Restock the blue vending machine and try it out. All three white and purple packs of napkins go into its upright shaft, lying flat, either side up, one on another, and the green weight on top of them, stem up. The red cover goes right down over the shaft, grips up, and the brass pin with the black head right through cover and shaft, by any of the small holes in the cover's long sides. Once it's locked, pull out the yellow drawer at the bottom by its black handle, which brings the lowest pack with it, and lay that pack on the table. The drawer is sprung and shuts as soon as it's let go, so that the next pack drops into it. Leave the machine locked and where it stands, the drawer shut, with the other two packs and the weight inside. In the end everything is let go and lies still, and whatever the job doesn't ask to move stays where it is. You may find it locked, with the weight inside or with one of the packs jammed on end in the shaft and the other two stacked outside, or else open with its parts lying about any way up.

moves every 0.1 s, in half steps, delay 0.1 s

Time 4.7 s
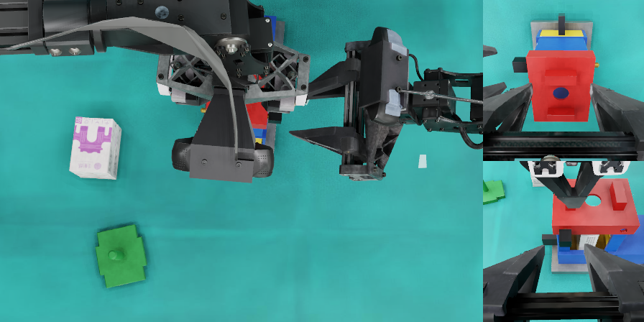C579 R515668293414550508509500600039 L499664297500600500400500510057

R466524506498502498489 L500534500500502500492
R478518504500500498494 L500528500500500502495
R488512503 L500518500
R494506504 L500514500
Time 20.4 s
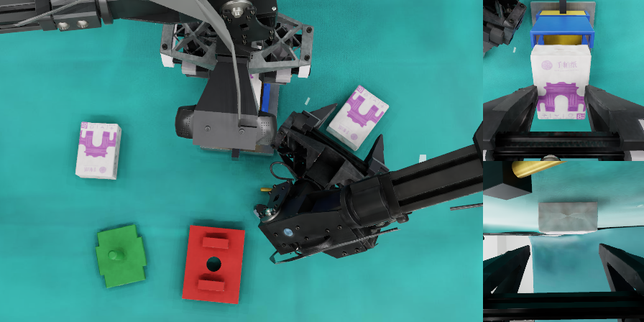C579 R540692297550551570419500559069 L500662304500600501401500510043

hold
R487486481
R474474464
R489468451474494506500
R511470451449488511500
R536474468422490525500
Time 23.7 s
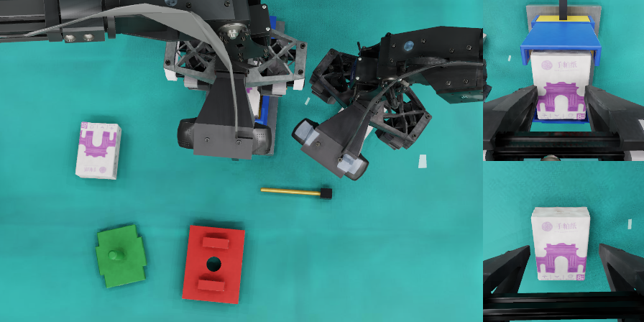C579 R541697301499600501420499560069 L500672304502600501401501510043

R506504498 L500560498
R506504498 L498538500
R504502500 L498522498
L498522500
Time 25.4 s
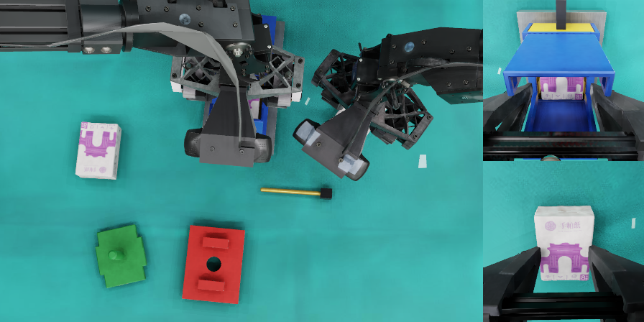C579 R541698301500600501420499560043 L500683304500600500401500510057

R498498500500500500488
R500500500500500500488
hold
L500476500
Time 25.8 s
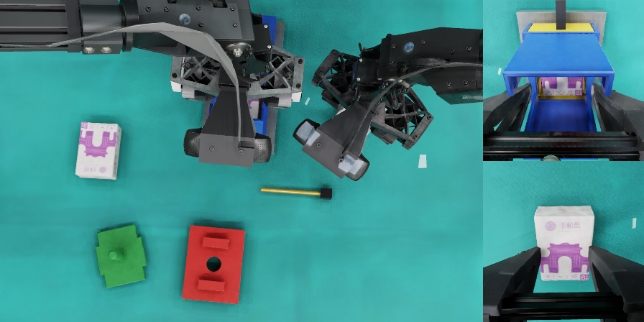C579 R542698301500600501420500560043 L500683304500600500401500511059

L500454500
L504422500
L508396501
R498480500 L478382492501498492510
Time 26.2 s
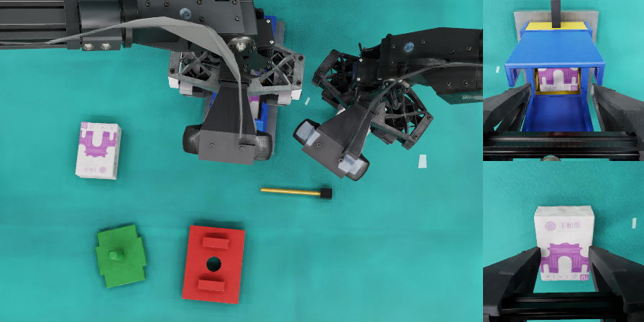C579 R542698301500600501420500560043 L499678304497600500401497511059

R498462500 L447378484501498492510
R480424503500494502490 L400416471500498494506
R460394503500486504490 L366460461500496496500
R433366505500472504490 L361526456
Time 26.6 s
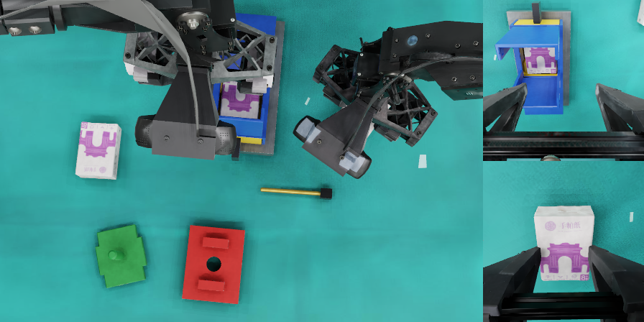C579 R541692301502600500419502559043 L487663301498600500401498510068

R417350506502460506490 L367570459500496498500
R403346505502452506490 L370598463
R396350503502446506490 L370604465
R374392501500448502490 L390602468500496498500
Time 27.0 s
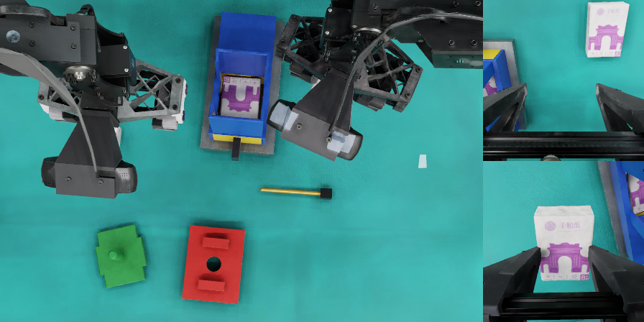C579 R530671303501600501409500542043 L467672295499600500400499509068

R353428504500452502490 L412600474
R369476503500464502490 L449580484
R396502499500474502490 L476558494
R440514496500486502490 L492534499
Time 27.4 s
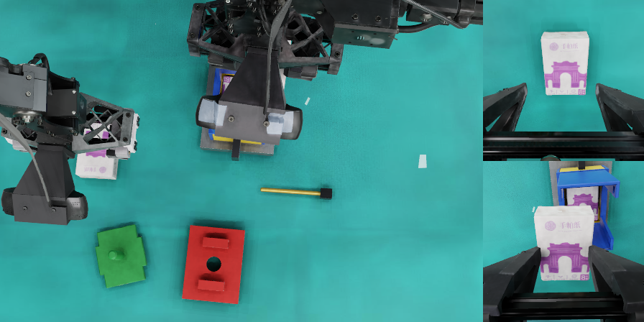C579 R505659305501600501401501514043 L451689290501600500400501508068

R472514494500492504490 L494520500
R488504493 L494512500
R495494492 L494510500
R499494492 L494510500
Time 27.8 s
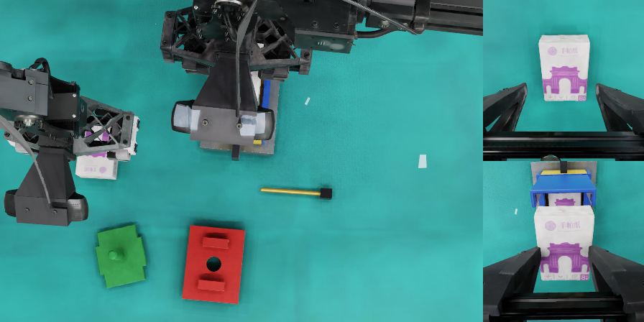C579 R500662305500600501401500511043 L450691290501600500400501508068

R499494492 L494510500
R499492492 L494508500
R499492492 L498504500
R501494492
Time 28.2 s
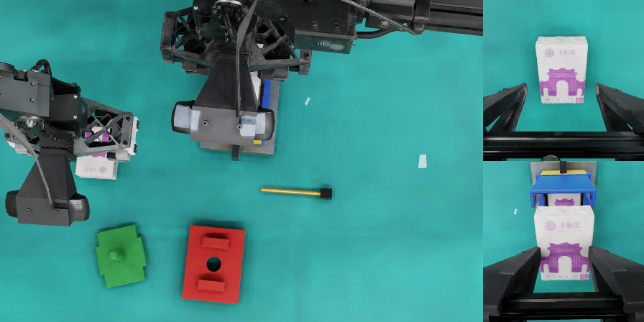C579 R500662305500600501401500510043 L450692290500600500400500508068

R500494494
R500492498
R500492500
R500492500
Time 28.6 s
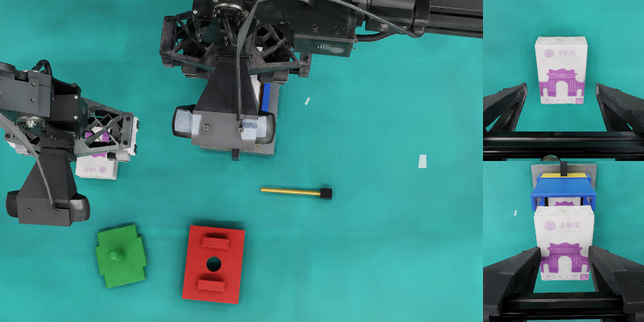C579 R500662304500600501400500509043 L450692290500600500400500508068

R500494500
R498494500
R500494500
R500494500
R498494500
R498496500
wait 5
R500510500 L500516498
R502520500500502500490 L500532500500498500500
R502544500 L498538500
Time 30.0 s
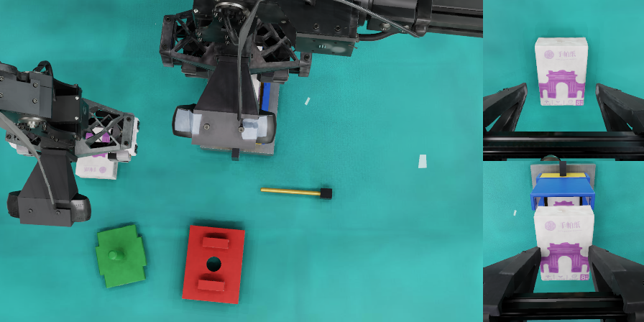C579 R500662304499600501400499509043 L450693290500600500400500507068

R504566498 L498536500
R504580498 L500526500
R506586498 L500516500
R504584500 L498510500
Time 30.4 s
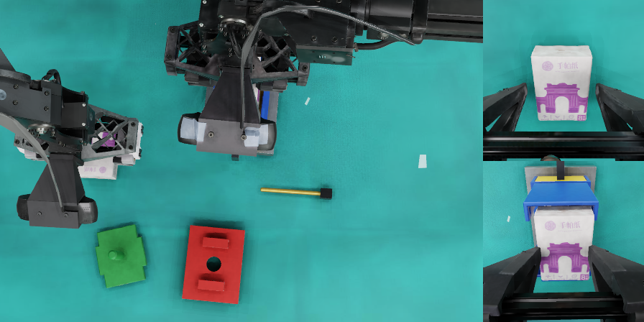C579 R499670304497600501400497509043 L450699290500600500400500507068

R506584498500502494490 L498508500
R506568498498502494490 L498504500500498502461
R506554498499502492490 L498502500500500500462
R506540498499502492518 L498500500500500500474
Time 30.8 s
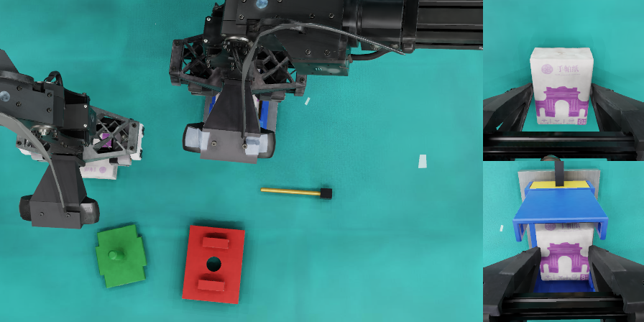C579 R499677304496600501400496509043 L450700290500600500400500506056

R508534501500502494518 L498500500500500500488
R506528498500502494513 L500500500500500500488
R508528499498502494500 L500500500500500500488
R508526501498500494500
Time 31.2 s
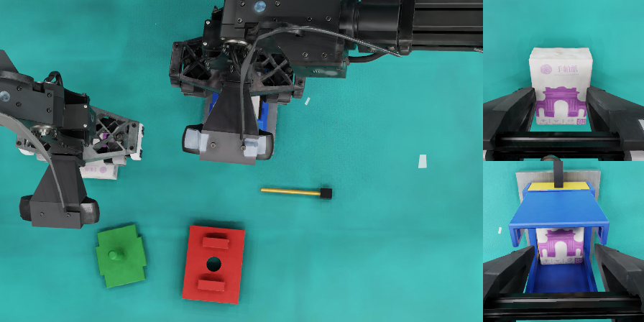C579 R499679304496600501401496510059 L450701290500600500400500506043

R508526501498500494500
R506522500
R504492502
R504462502
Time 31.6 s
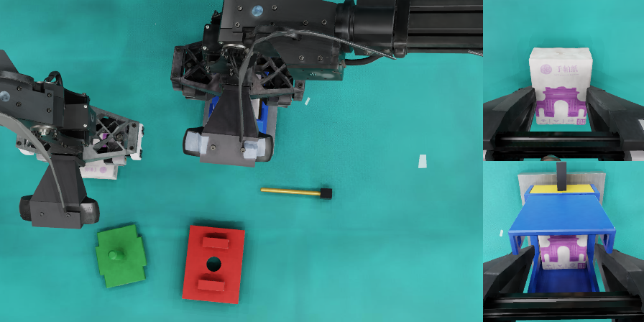C579 R500681304499600501400499510060 L450701290500600500400500506043

R502428502 L500482500
R494402504 L500464500
R509384485494522522478 L520436505
R526374466487542537478 L543414509
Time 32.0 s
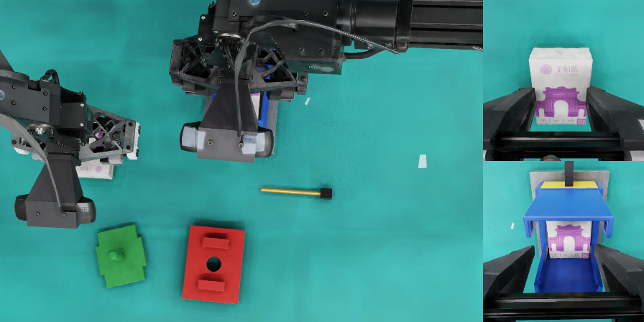C579 R501674303501600500401501512055 L449698290498600500400498506043

R548404447476564552487 L577396519500502496490
R561444434468576558500 L600388529
R557494436462582558500 L612384538
R548526443458584555500 L614388538500502496490
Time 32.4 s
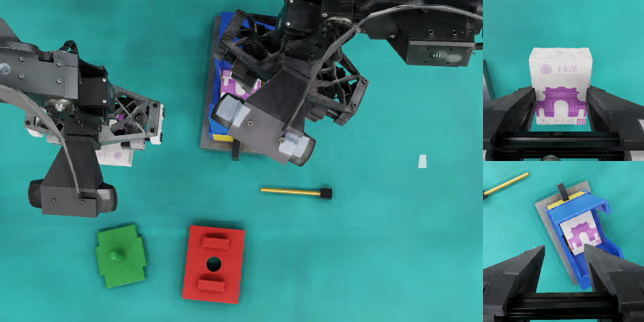C579 R510661295471595491417479551038 L461682292498600500400498508043

R541550451454584553500 L614388538
R539556455452586551500 L616388538
R539558455453580549500 L623412541500502498490
R541560455455574549500 L633432543
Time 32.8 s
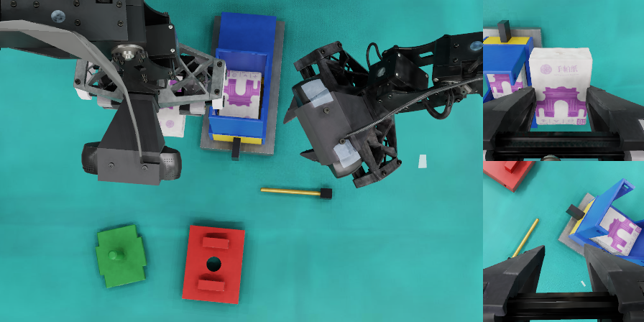C579 R517670285439578491462481590038 L480664297498600500400498509043

R543562459463564546500 L614472538
R547566457471552544500 L590498532
R543578461486532535500 L553510522
R540586467498520526500 L527510516500500494490
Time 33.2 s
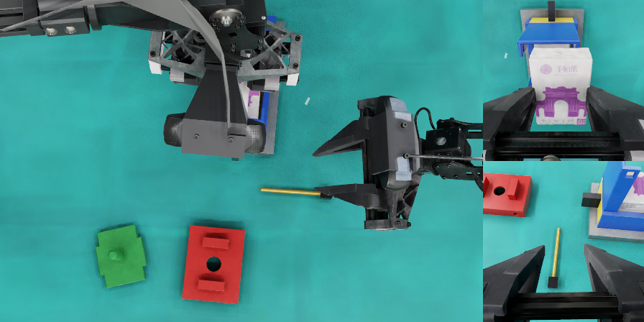C579 R525681277418558502502500600038 L497663302497600500401497510043

R525572484503510514500 L511498511500500494490
R512556495506502506500 L507490511500500494490
R506534504 L503488508
R506520504 L503488508
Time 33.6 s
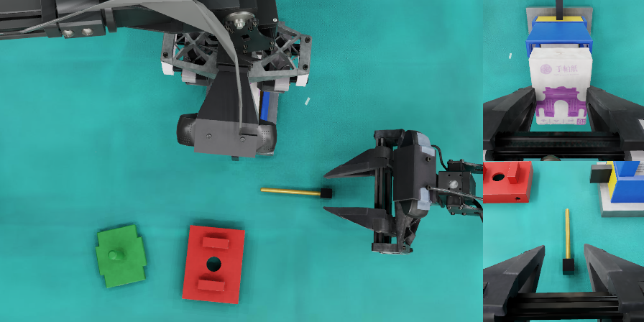C579 R528691273414550507508501600038 L499665303498600500401498510043

R506512504 L501488508
R506510504 L501488508
R504508502 L503488508
R504508504 L504488504
